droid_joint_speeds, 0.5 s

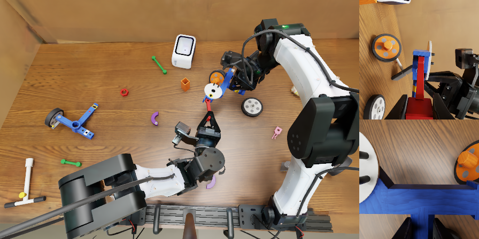R joints 5 120 107 -73 -25 -58, 418 -143 153, 4 41 -91, 91 -40 -14, 20. L joints -66 104 37 53 -57 -96, 290 -55 170, 98 -14 -13, 12 -12 99, 20. Camera 42 6 748, 38 5 -92, 2 -100 -5

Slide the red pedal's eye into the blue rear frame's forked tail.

[0.00, 0.00, 0.01, 0.00, 0.00, 0.00, 1.00, 0.00, 0.00, 0.00, 0.00, 0.00, 0.00, 0.99]
